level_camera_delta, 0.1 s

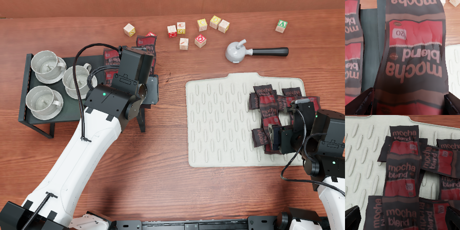R 293 769 250, -10 76 64, 99 1 15, 78. L -103 672 341, 2 80 60, 100 -1 -3, 57. Camera 895, -3 94 35, 100 3 0

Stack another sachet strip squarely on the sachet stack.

R504517496497504498501 L476497502504486504460
